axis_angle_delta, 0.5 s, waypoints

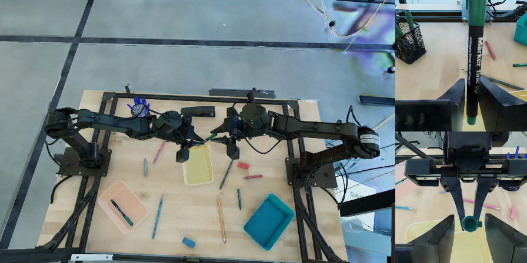R 56 -59 245, 0 88 -48, 100 -1 -1, 26. L 55 -9 179, -1 -86 -50, -100 1 0, 11. Camera -298 -6 1039, 42 1 -91, 5 -100 1

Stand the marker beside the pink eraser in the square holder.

right position: -0.1 0.4 -0.2; rotation: 0.93 0.33 -0.15 0.2; gripper: 0.0
left position: 0.1 0.0 0.0; rotation: 0.72 0.06 0.69 0.8; gripper: 0.0
